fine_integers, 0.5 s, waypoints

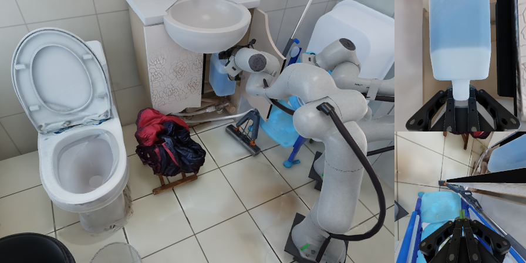R 335 -291 491, 49 -9 -87, 81 -31 49, 0. L 668 -241 604, 65 -65 -40, 71 71 -1, 28. Camera 221 913 1295, 32 -62 -72, -87 -49 4
33537,-29145,49090,22278,15744,5088,0,66825,-24088,60443,7619,18660,-5211,2781

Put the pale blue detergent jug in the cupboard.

33536,-29138,49093,22301,15723,5101,0,71493,-31403,60644,6934,18589,-4734,0
